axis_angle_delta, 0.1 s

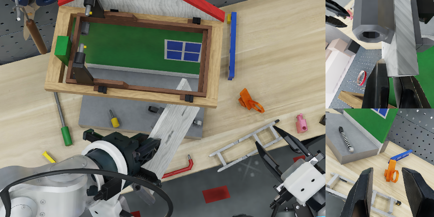R 210 -143 87, 90 38 -19, 43 -83 35, 34. L 232 45 194, 31 -64 -71, 61 70 -37, 7. Camera 116 59 791, 26 -6 -96, -24 -97 0

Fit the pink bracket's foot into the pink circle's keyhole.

right position: -1.0 -1.7 -1.6; rotation: 0.37 0.56 -0.75 10.8; gripper: 3.3
left position: 0.0 0.0 0.0; rotation: 0.89 0.39 0.25 0.1; gripper: 0.0
